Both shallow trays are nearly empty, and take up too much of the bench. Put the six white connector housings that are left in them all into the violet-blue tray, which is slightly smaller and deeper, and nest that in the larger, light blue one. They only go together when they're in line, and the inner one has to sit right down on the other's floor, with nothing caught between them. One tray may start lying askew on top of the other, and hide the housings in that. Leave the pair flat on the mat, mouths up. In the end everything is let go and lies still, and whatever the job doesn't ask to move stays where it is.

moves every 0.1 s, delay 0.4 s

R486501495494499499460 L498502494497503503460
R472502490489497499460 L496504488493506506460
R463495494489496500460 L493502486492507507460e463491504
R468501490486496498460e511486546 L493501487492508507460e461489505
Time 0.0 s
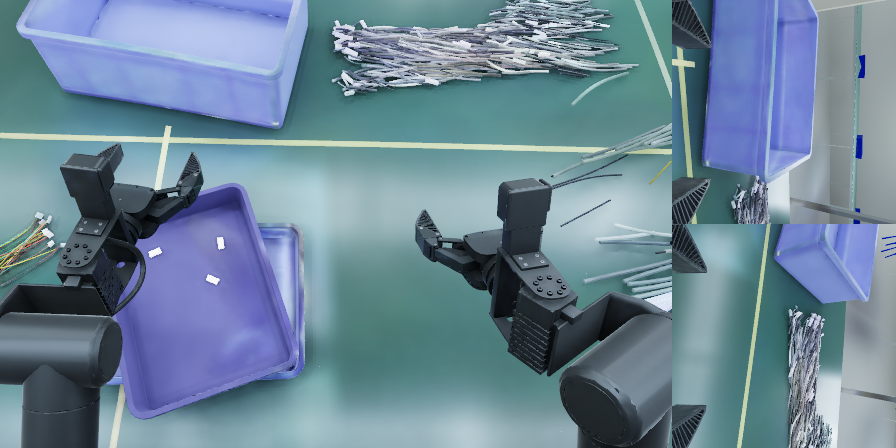C565 R551662334487557581599499516108e578656219 L442664358513527595599497488109e431660214

R465501489485496498466e518482544 L493502488492508508460
R462501488484495498476e535471545 L495502487493507507466
R463504487483495497488e550456548 L495502486492508508480
R472506490487496495500 L495503486492508507492
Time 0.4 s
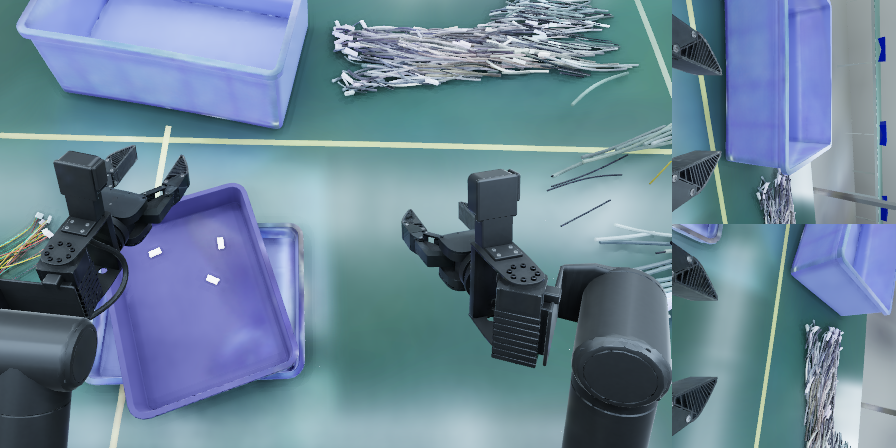C565 R538662329484570570598501520054e581652233 L440667352520541589597504477055e420657216

R473504490489496495500 L494500488493507507500
R468502489488495497500e515454544 L494503486492507508500
R473500492489496496500 L495502487493507507500
R473500493489496496500 L495502487492508507500
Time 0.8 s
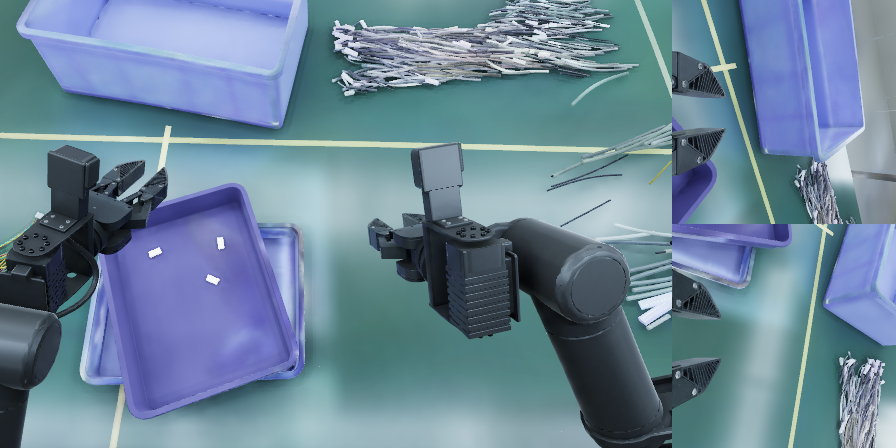C565 R525663324482582554597505524037e590641247 L438668347524552582594509466029e410652218

R469501491489496497500 L494503486491508508500
R470500492490496498500 L493501488493507507500
R469500492489496498500 L495502487493508507500
R468500492488497498500e474475528 L494504486491508508500
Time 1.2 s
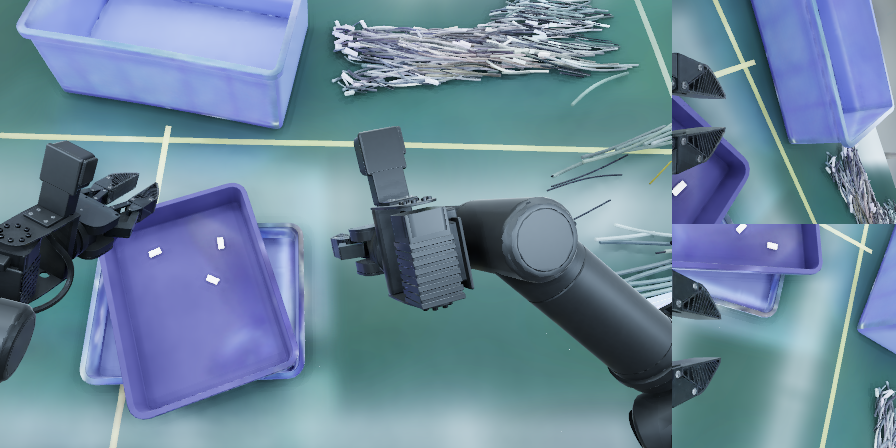C565 R512665319483591536595507529036e592627262 L436670341527564572588513455029e401646222

R469500492489497498500e473477524 L494503487492507507500
R470500492490497498500 L492504485491508508500
R467501490488496498500 L491506480488510510500e475461516
R480500494493497498500e480481514 L489505480488511511500e476457518
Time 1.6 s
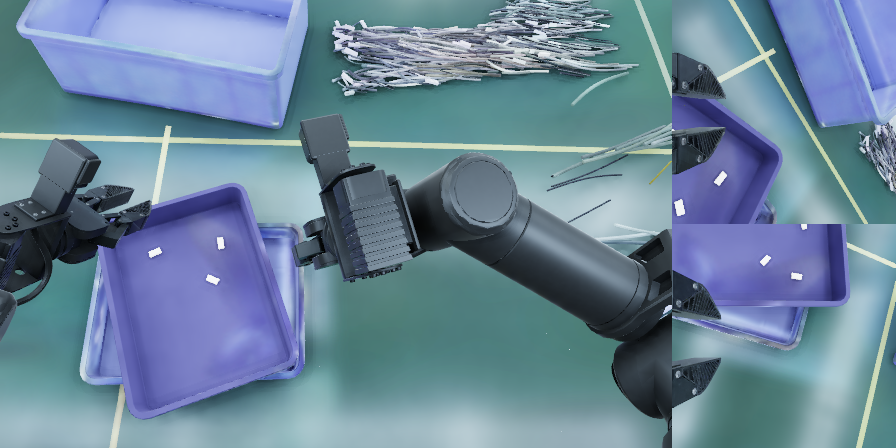C565 R499665314483597518594510533036e583618273 L434672335527575560581516444029e392637226

R494499501e497480508 L486504482489511512500
R503499504 L489506480488511511500
R502500501 L488505480488511512500
Re505484504 L487504481488511512500
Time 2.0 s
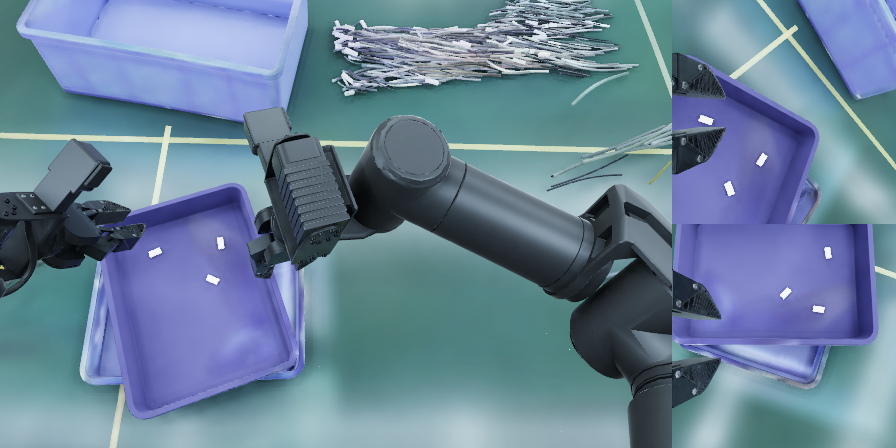C565 R487666310484599503593514535036e573612280 L431674327524587544570515431029e384625232

Re506479505 L489504482489510511500
R504499503 L492502490494506507500
L493502491494505505500
Re504481504 L493502490493506506500
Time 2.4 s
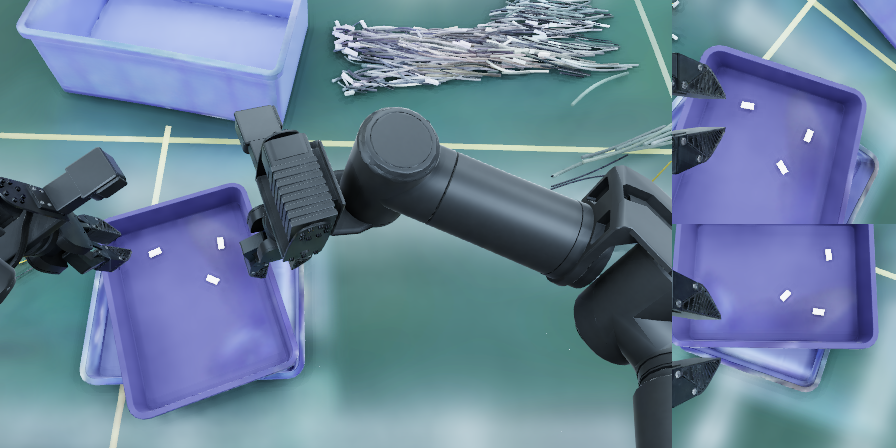C565 R487666310484599503593514535036e573607282 L428677317516596523555510417029e380612238

Re504476504 L493503491494505506500
R502498503 L496502493496505505500
L498501496498503503500
L498501496498503502500
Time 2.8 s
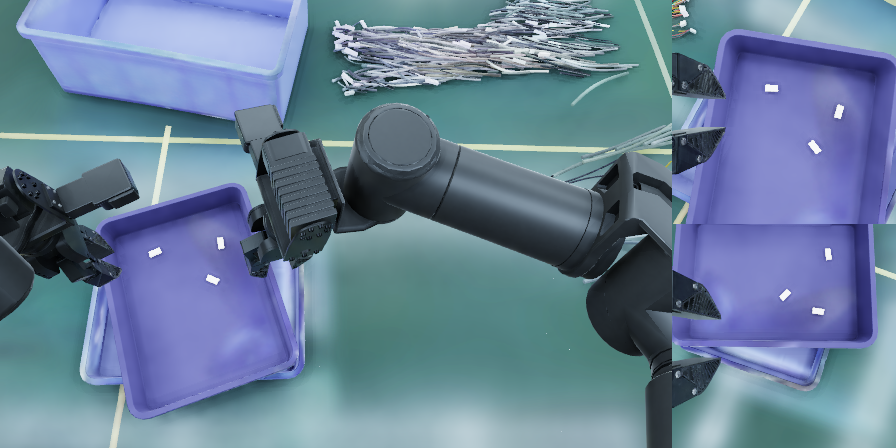C565 R487666310485599503593513535036e573603283 L425678312508599511547506412029e379605242

Re502482503 L498501495496503503500
Re502481503 L497502494496503503500
R503499503 L497501494497503503500
L497501496498502502500e500491504
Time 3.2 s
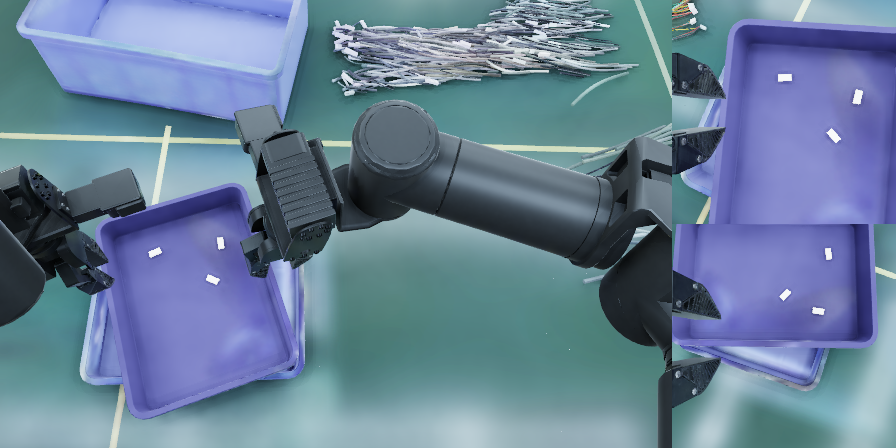C565 R487666310485599504593512535036e574598284 L424679309504600505541503409029e380601245

Le500493503
L499499501
hold
hold
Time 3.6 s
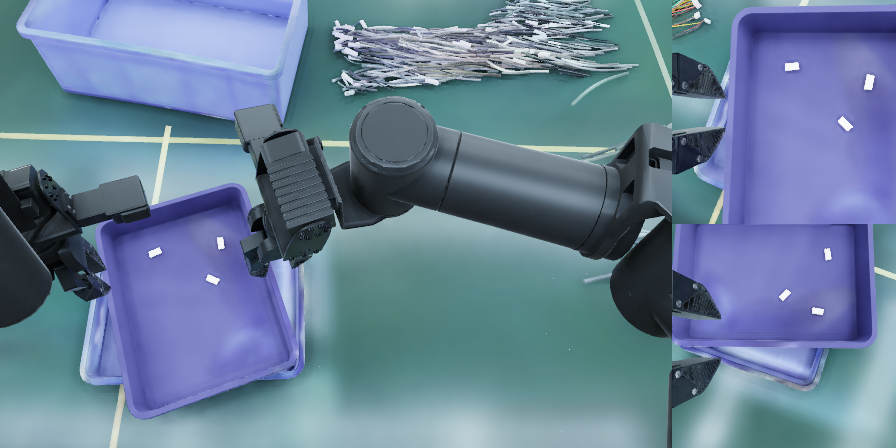C565 R488665311486599504593512535036e574595284 L423680307501600501538500408029e380600246

hold
hold
hold
R496514505
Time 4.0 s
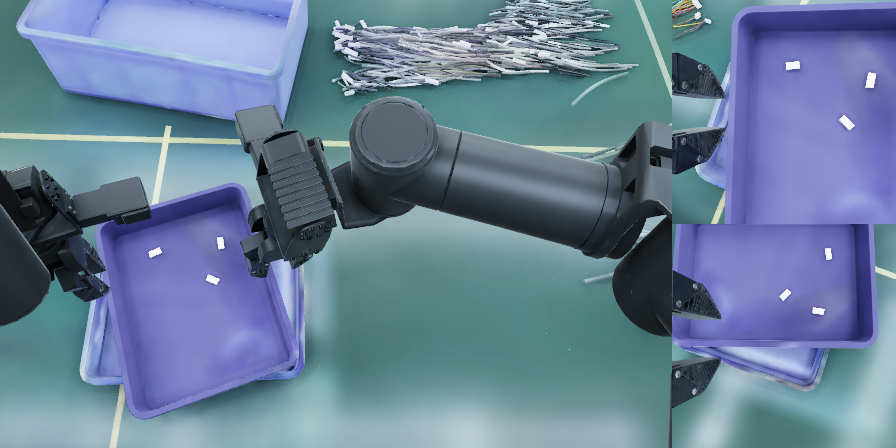C565 R488666311486599504593512535036e574595284 L423679307500600501538501408029e380598246

R493527510
R494526506499501500500
R493526506
R492531510
R492536510
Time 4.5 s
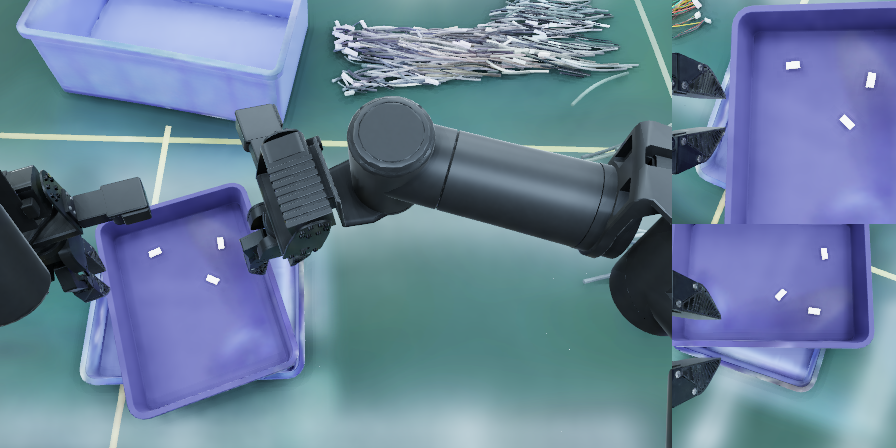C565 R486670314485599505593512535036e572596284 L423679307500600501538501408029e380598246

R495523505
R494522505
R492527508
R494530506
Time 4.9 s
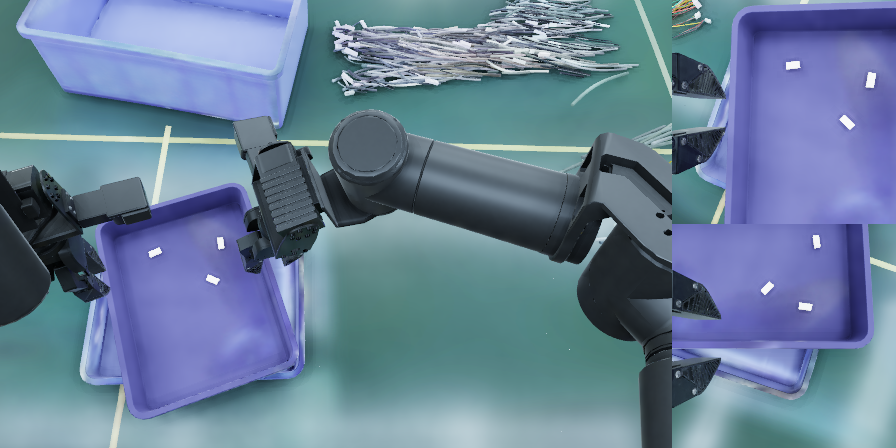C565 R483682318484599505593513534036e567601285 L423679307500600501538501408029e380598246

R497518502
R497514500
R496516501
R497517499
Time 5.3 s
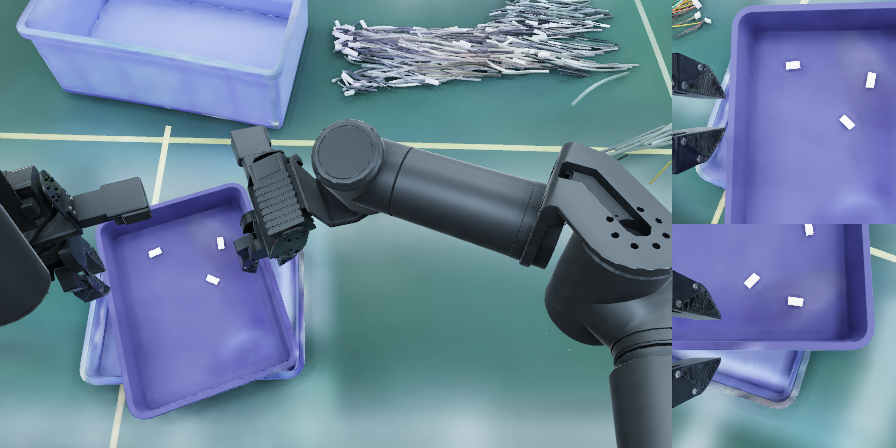C565 R481691321484599505593513534036e561604285 L423679307500600501538501408029e380598246

R498514499e494511497
R498508499e497509497
R498504497499501500464
R499501499500501500464
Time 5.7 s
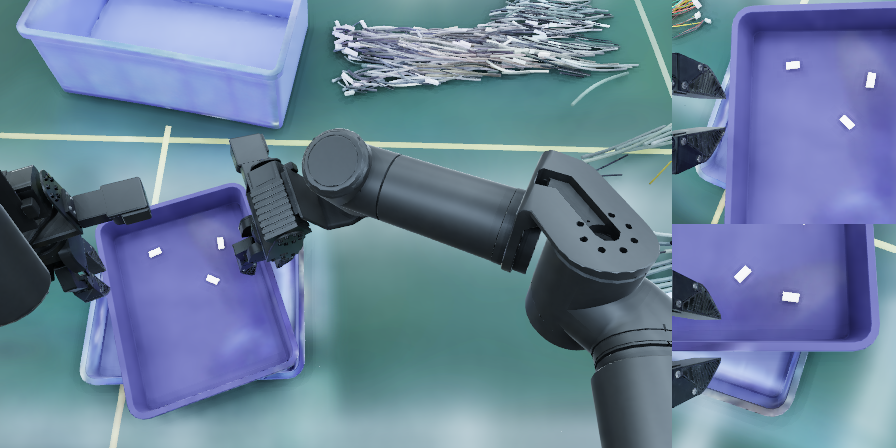C565 R480696322485599504593513534036e557606284 L423679307500600501538501408029e380598246

R499501499500500500475
R500501499500500500494
hold
hold
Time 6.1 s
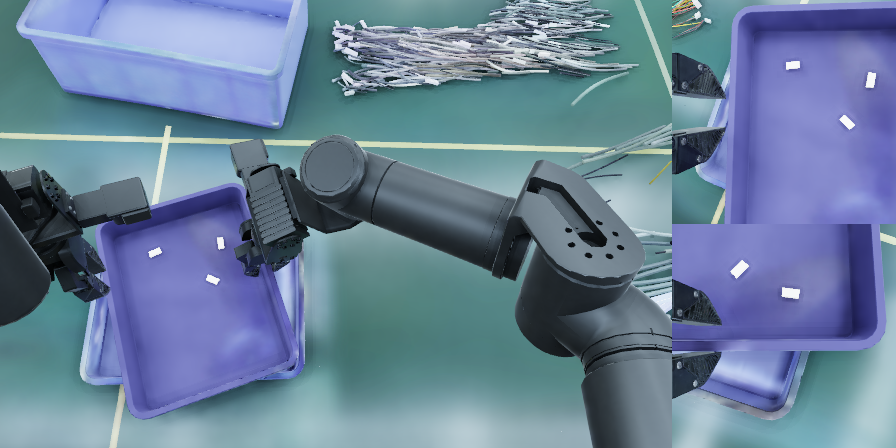C565 R480698322485599504593513534005e556609283 L423679307500600501538501408029e380598246

hold
R500493499
R500485499
R499487501
R498492504
R499496502
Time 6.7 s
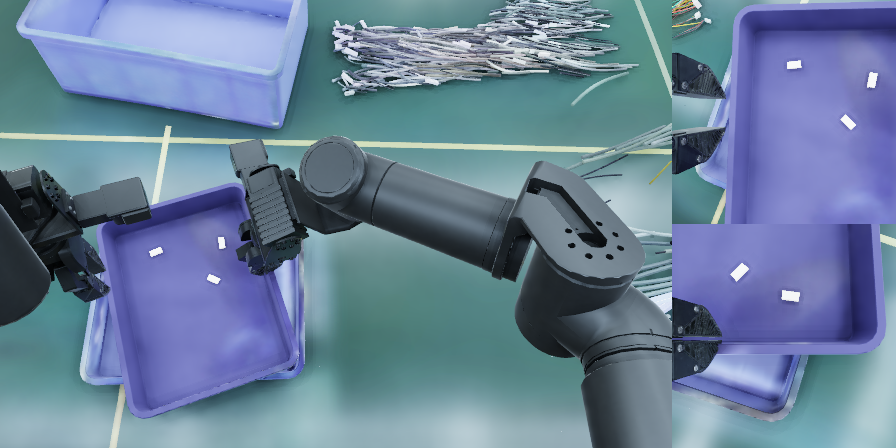C565 R480698321485599504593512534004e557609283 L423679307500600501538501408029e380598246

R499497501
R499497502
R499497502
R499497501
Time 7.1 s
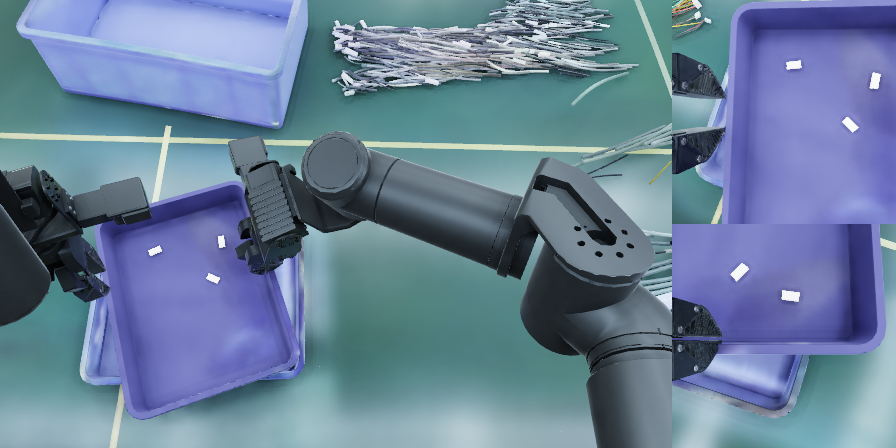C565 R480695321485599504593513534004e558608284 L423679307500600501538501408029e380598246

R499498500
hold
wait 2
R508500502500494500497
R515500505500489500497
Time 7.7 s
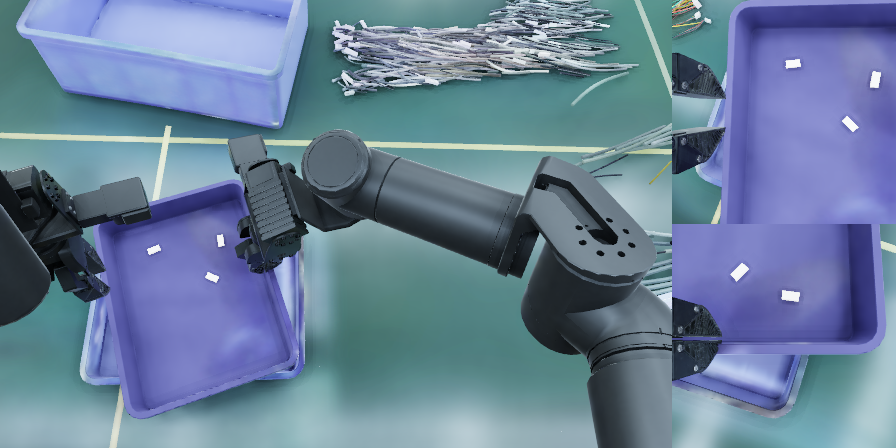C565 R480695321484599504593513536004e558606284 L423679307500600501538501408029e380598246

R525500510500486499497
R529500510500483499497
R530500511501483499497
R530500510501483499497
R530499508500482500497
R530499508500482500497
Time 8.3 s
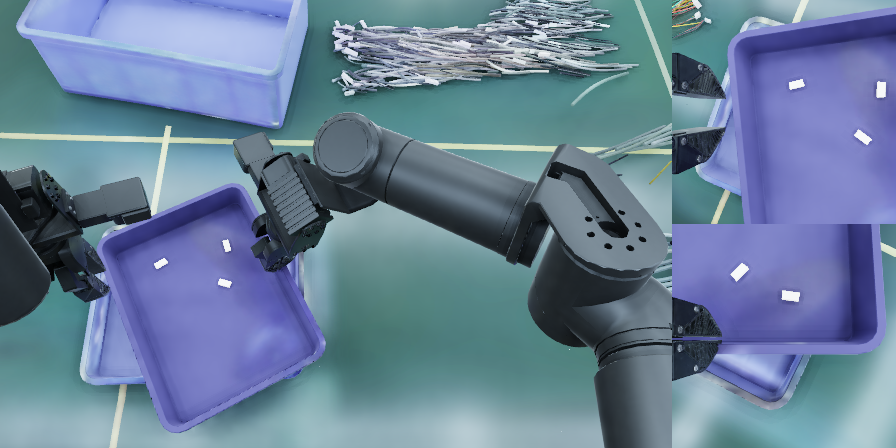C565 R489695324484599500582513556004e559602285 L423679307500600501538501408029e380598246

R529499508500482499497
R528500507500481499497
R529499507500481499497
R531500507501482499497
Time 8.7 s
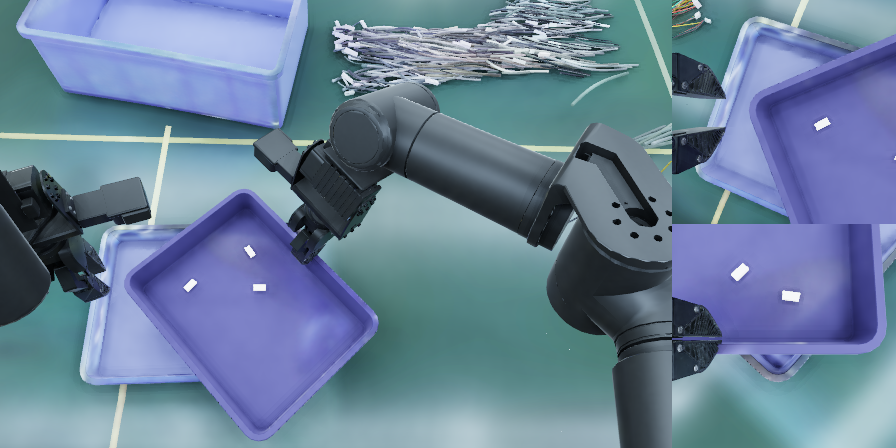C565 R500695327484599496564514576004e562597286 L423679307500600501538501408029e380598246

R532501507501482499497
R532501506500481498497
R532501507500481498497
R531501507500482499497e517494496
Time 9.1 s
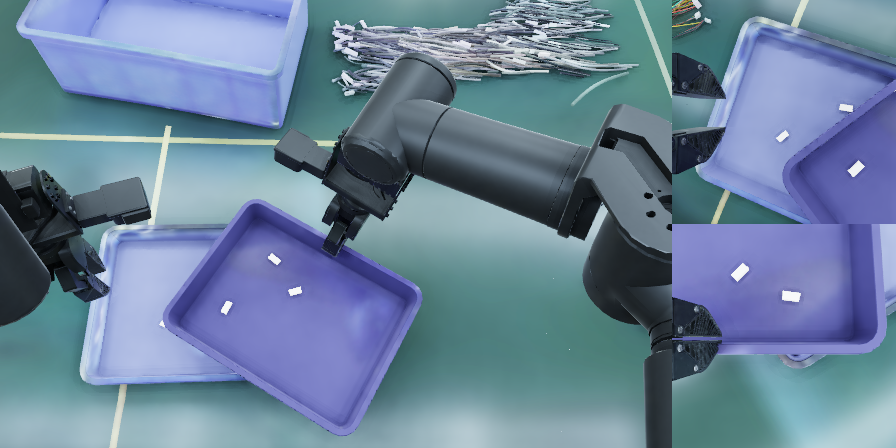C565 R509694330485599493544513589004e567592286 L423679307500600501538501408029e380598246

R533501507500482499497e518497495
R531502506500482499497
R534502507500487499497
R538501508499492499497
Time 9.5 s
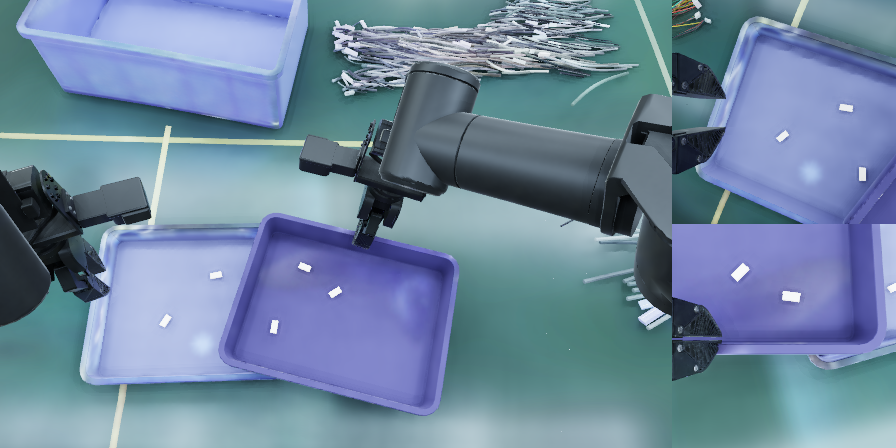C565 R521694334488599489517512598004e573587285 L423679307500600501538501408029e380598246

R531501508500496499497
R526509507
R525517506
R521528502
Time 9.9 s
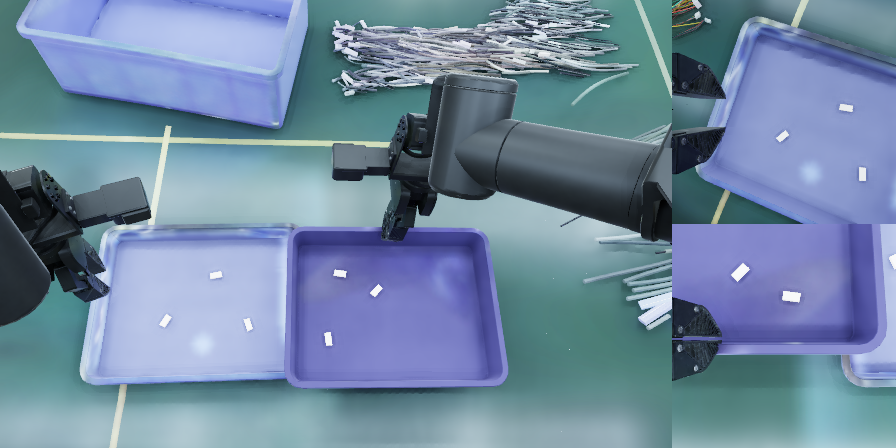C565 R533694336491599487496513599004e579586283 L423679307500600501538501408029e380598246

R511534498
R503529497
R501522497
R501512499499500499527
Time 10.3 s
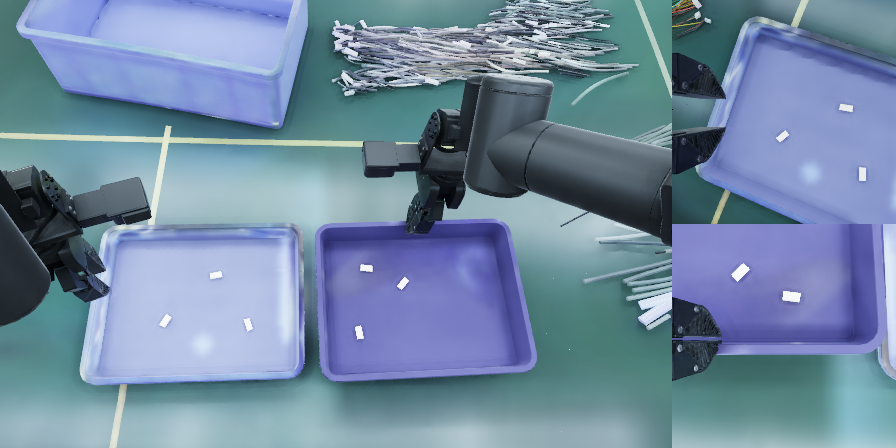C565 R542701340491599488495512599004e581590282 L423679307500600501538501408029e380598246

R501505498499500499527
R501502499500500500522e502504499
R501502499500500500508e503504498
R501503497
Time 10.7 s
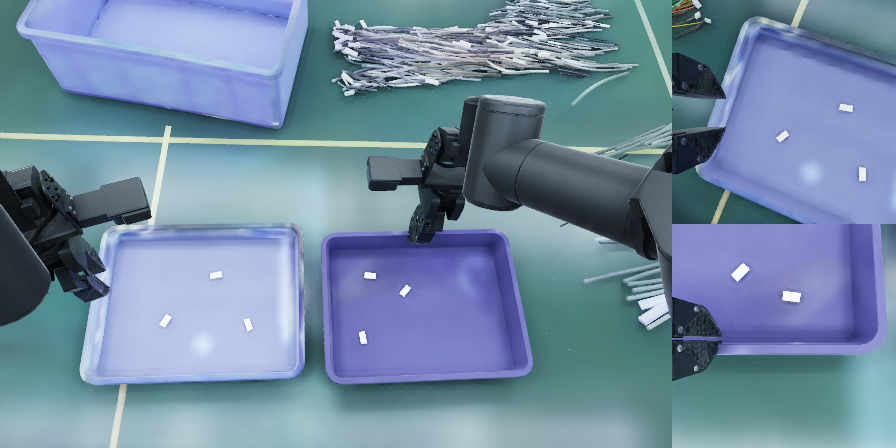C565 R543708339491599487495513599008e580594282 L423679307500600501538501408029e380598246

R501503497
R501502498
hold
R501487501
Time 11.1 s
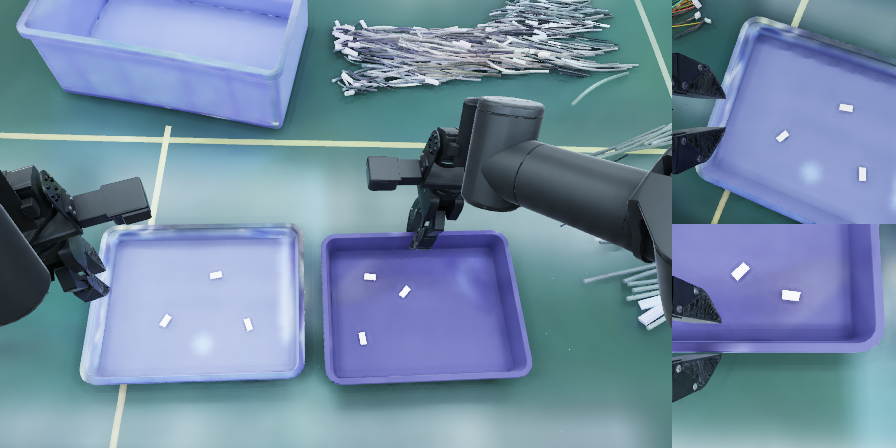C565 R543708340491599487495512599030e580595282 L423679307500600501538501408029e380598246

R502473504
R504463509
R504463509
R502477506
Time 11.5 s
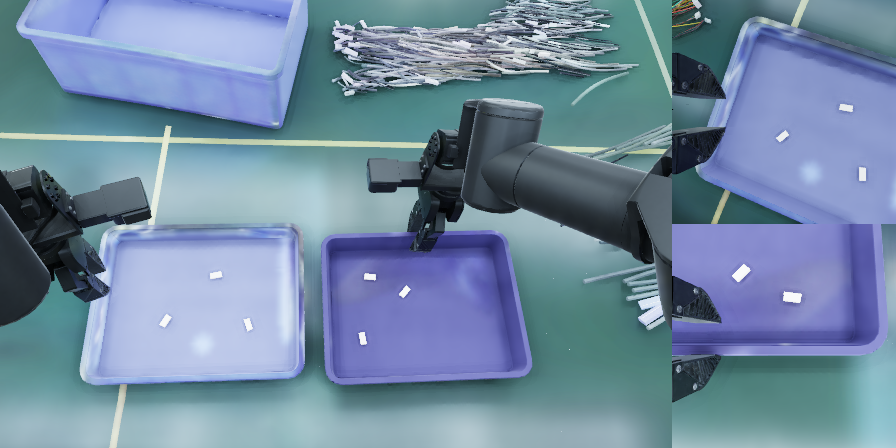C565 R543707338492599486495514599030e581594282 L423679307500600501538501408029e380598246

R501491504
hold
hold
hold
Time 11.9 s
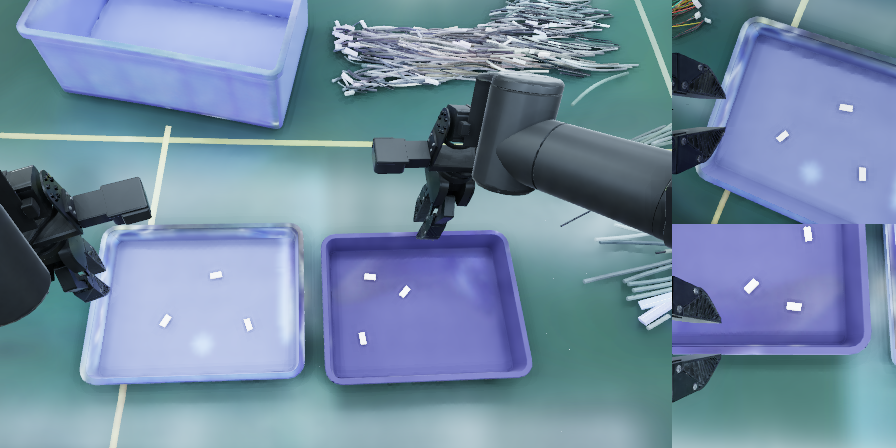C565 R544695341491599487495513599030e584588282 L423679307500600501538501408029e380598247

R506499497500505500506 L510509505500502500500
R510500493500510499506 L520518510500504500500
R513500493500512499505 L526524511499504500500
R511499492499513500500 L525524511499504501500
R511498493500512500500 L522522510499504500500
R511499494500512499500 L522522510500503500500
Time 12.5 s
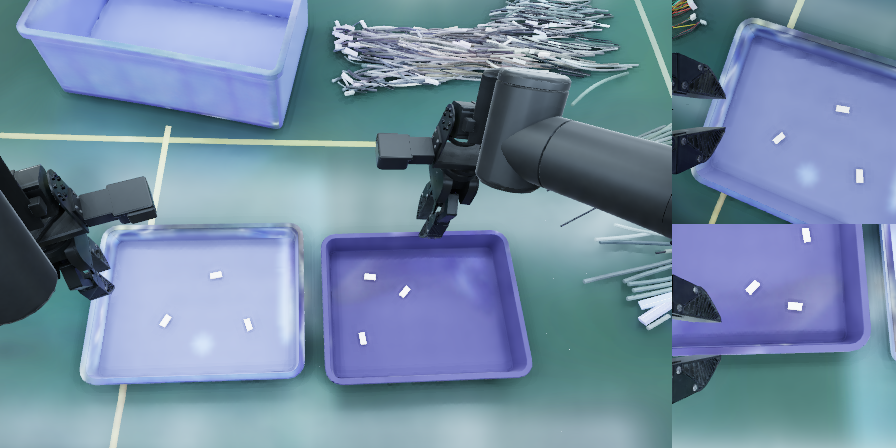C565 R546695339491599487503513599034e586587281 L427683309500600501536501407029e382600250

R511499493500513499500 L523523512500503500500
R510499493500512500500 L524521510499504500500
R511500492500512500500 L522522510500503501500
R513501492500513499500 L523523511500503500500
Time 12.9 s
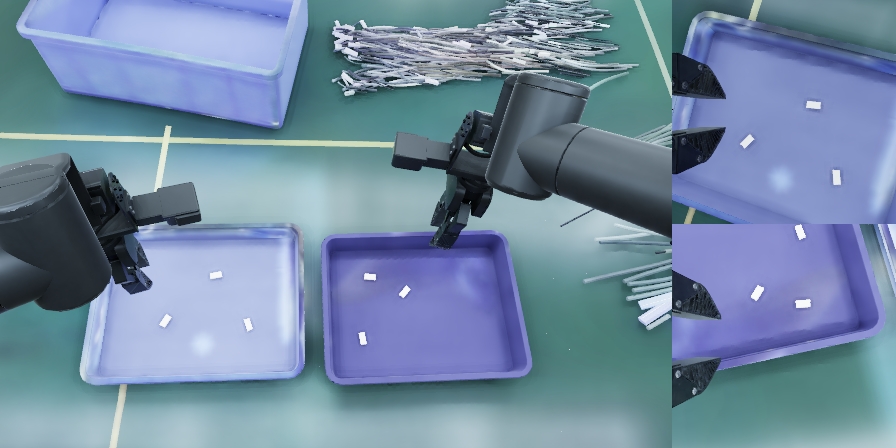C565 R551695336490599487521514597036e590587279 L436691314500600501531501405029e390606257

R511501491499512500500 L523522509499504500500
R513500490499514500500 L521522511500503500500
R516501489499517499500 L523523511500503500500
R517501488499518499500 L513514505
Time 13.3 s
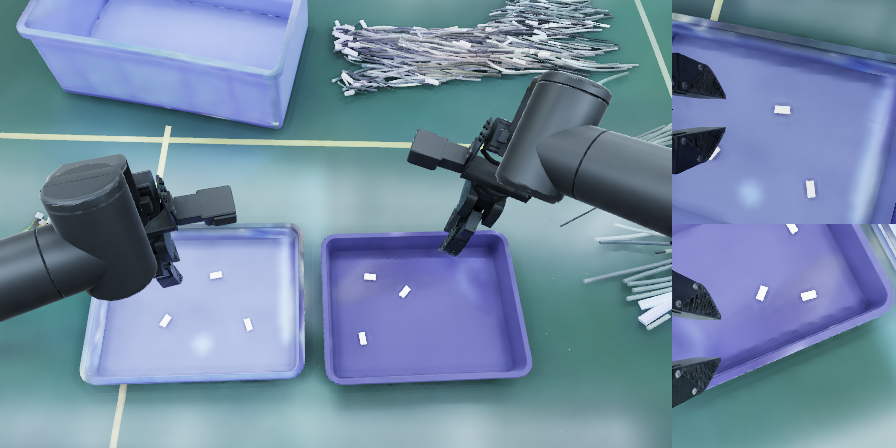C565 R556695333489599489539514591036e594587276 L446700319500600501526500403029e399611263

R517501488499518499500e517512487 L504505501
R518501488500518499500e517512486
R516502486499519500500
R518501486499519500500
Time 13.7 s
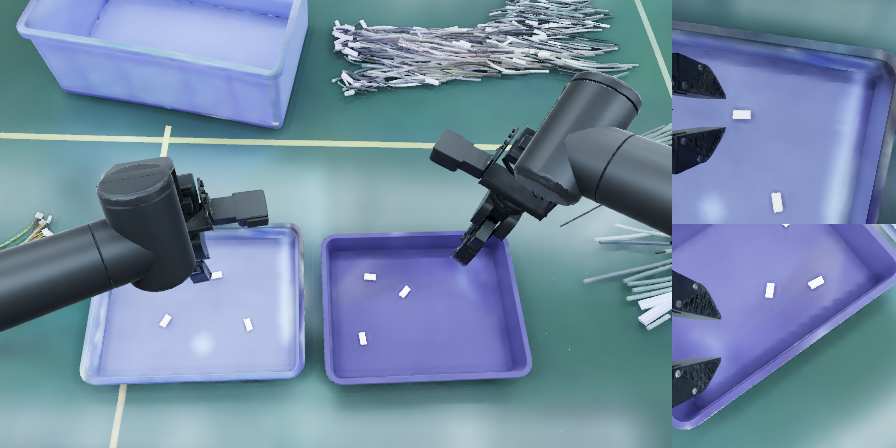C565 R564695328488599491562515577036e600589272 L454707323500600500522500402029e406615266

R519501489499519499500
R520502488499519499500
R519502488499519499500
R522502487499519499500
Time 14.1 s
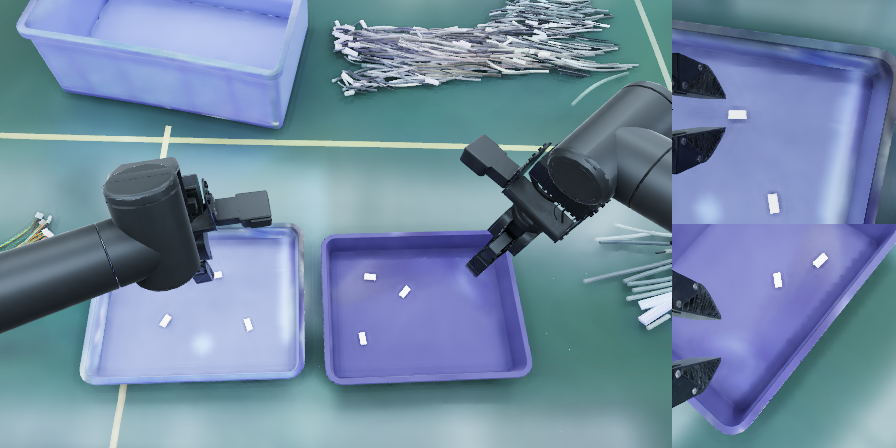C565 R569695323486599493579515560036e606592268 L454708323500600500522500403029e407615267

R520502489499518499500
R514502493500511499500
R511502494500509499500
R509500494500510499500
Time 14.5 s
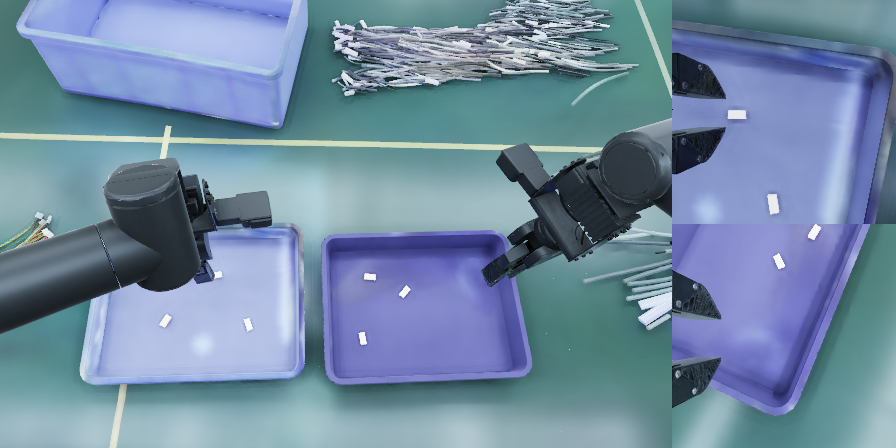C565 R578696317486599495593515533036e612593261 L454708323500600500522500402029e407616267

R512501493499510499500
R510502493499508499500
R507502496500504499500
R505502496500504499500
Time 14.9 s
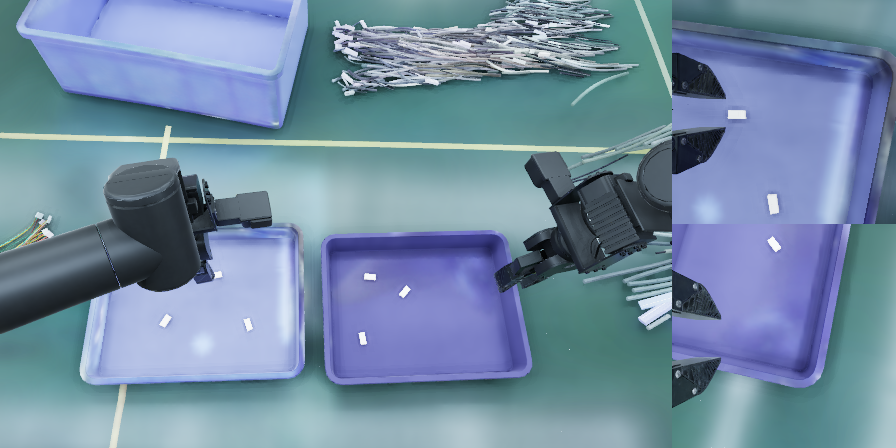C565 R582696315486599497597514519036e616594257 L454708323500600500522500402029e407616267

R506501496500505499500
R508502494499506500500
R508502495499506500500
R506502497500504499500
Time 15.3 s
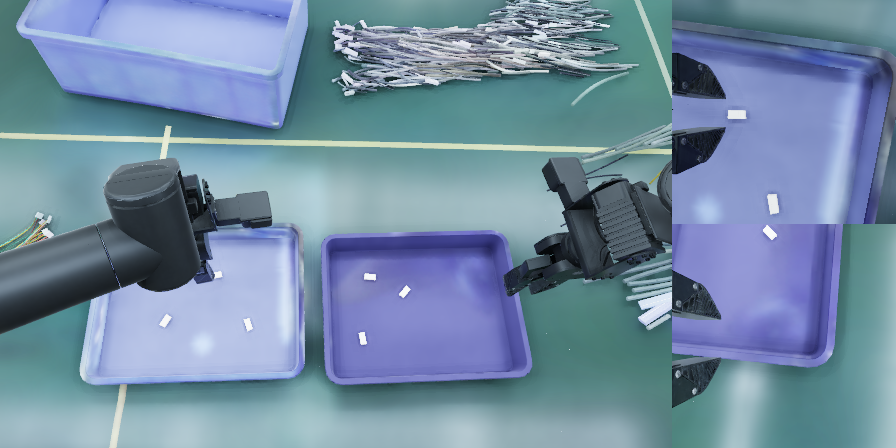C565 R584696314487599498598513512036e617594254 L454708323500600500522500402029e407616267

R504501499
hold
hold
hold
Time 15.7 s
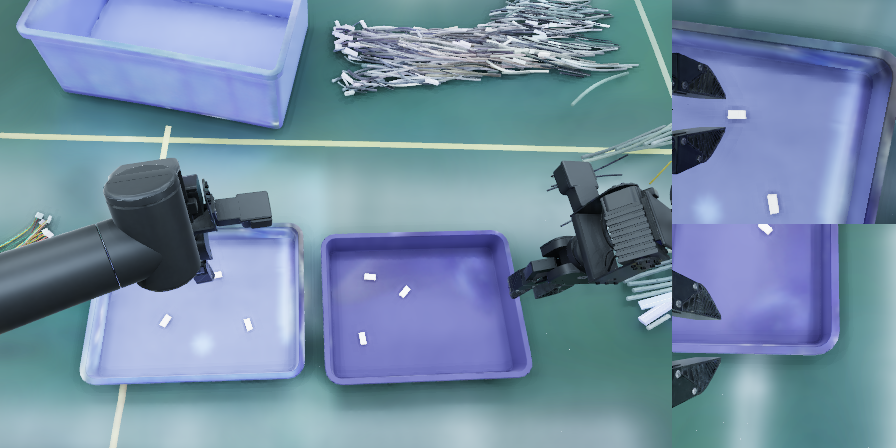C565 R586696312487599499599513504036e619594252 L454708323500600500522500402029e407616267

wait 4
L505513500
L509525501500501500500
L507519498
L501512498
L499511500
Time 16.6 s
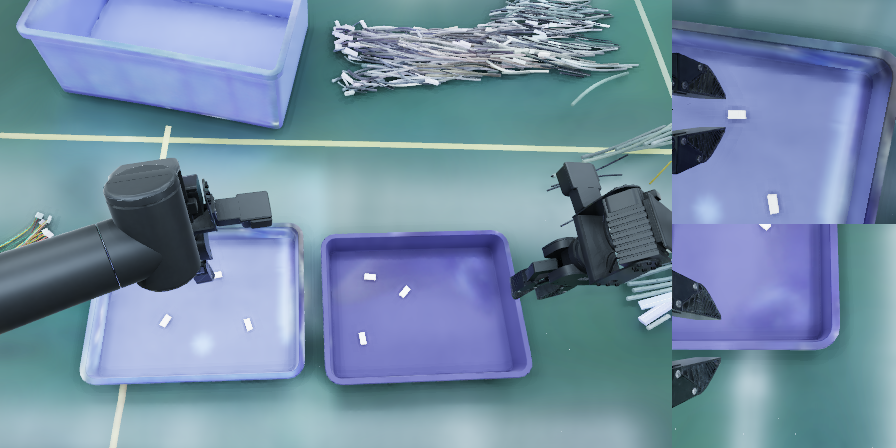C565 R587696312487599499599513504036e619594252 L454709324500600501522501402029e408617267

L500508499500500500471
L500503500500500500471
L500500501500500500481
L500500501500500500492
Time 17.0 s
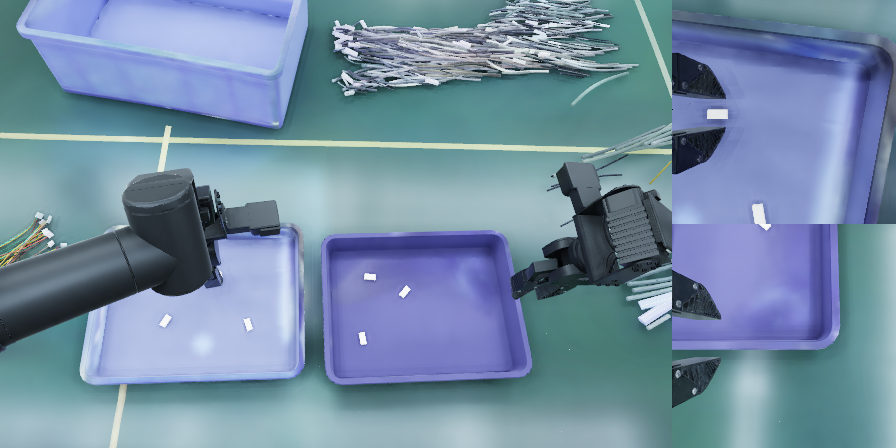C565 R587696312487599499599513504036e619594252 L456716323500600500521500402029e411620267

L500500500500500500492
L500500500500500500492
L500489500
L500479500
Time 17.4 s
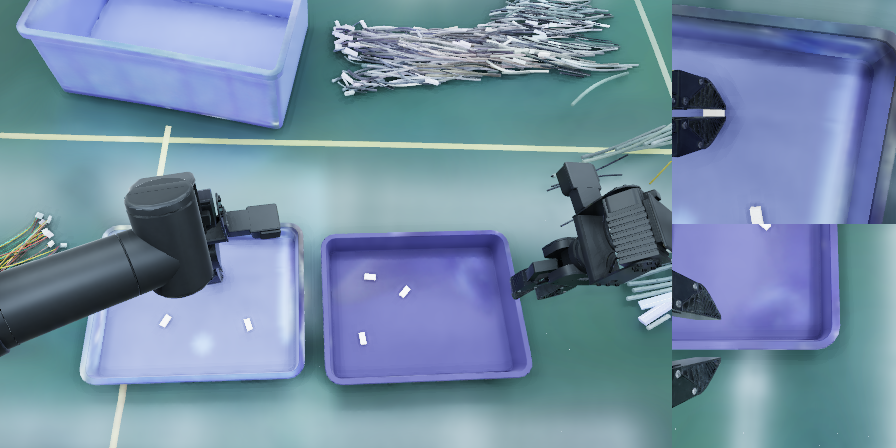C565 R587696312487599499599513504036e619594252 L456717323500600500521500402008e411620267

L499473502
L498473501
L499484501
L499495500
L498500498
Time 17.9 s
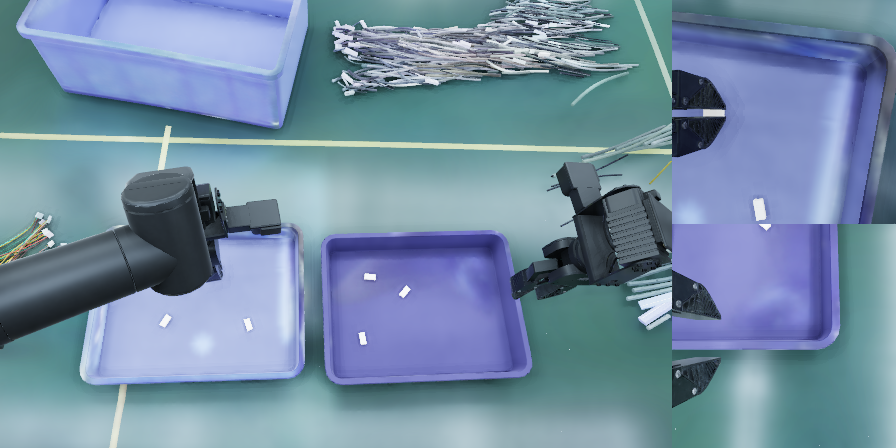C565 R587696312487599499599513504036e619594252 L457709323500600500521500402008e410617267

L499500499
L498500499
hold
hold
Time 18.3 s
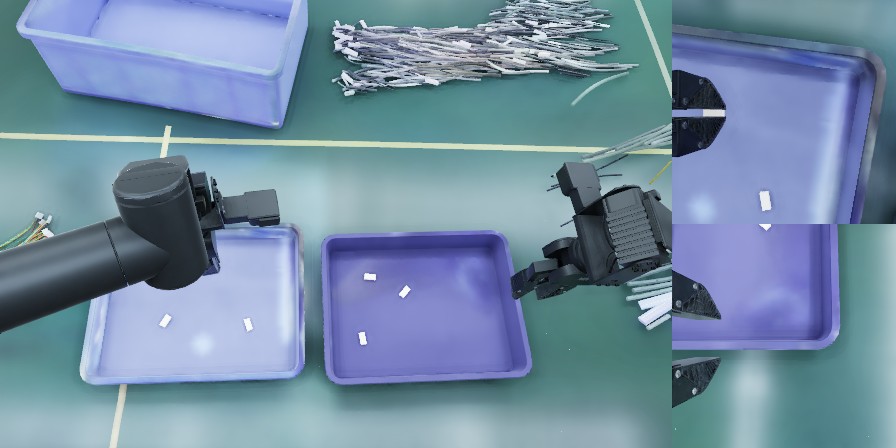C565 R587696312487599499599513504036e619594252 L457706324500600501521501402008e408615268

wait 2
L506490498500500498492
L513480497500500497492
L525484498501500496492
L534493496501500495492
L536499492500501495492
L535500493500501496492
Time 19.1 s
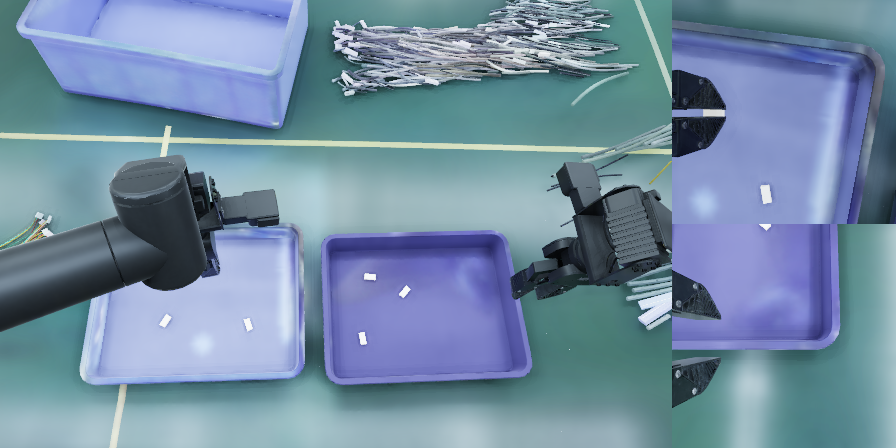C565 R587696312487599499599513504036e619594252 L458703322502600500521499402008e409615268

L536500493500500496492
L539500492500500495492
L524500495500500497492
L524501495500501497492
